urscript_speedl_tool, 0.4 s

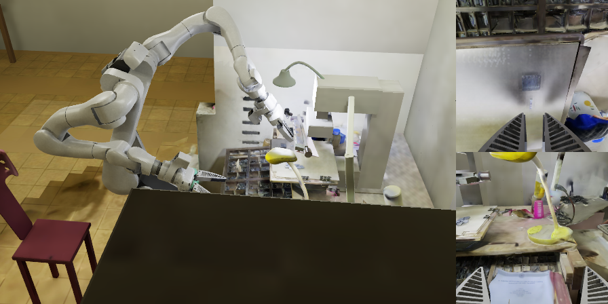R -26 1062 1300, 93 35 -9, -11 2 -99, 119. L 271 1051 1651, 57 82 5, 7 -10 99, 21. Camera 1217, 0 56 83, 100 0 0

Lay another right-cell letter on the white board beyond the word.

speedl(in_tool([0.000, 0.000, 0.000, 0.00, 0.00, 0.00]), a=5) # right
rq_move(2) # right
speedl(in_tool([0.059, 0.005, -0.047, 0.07, 0.03, 0.11]), a=5) # left
rq_move(207) # left
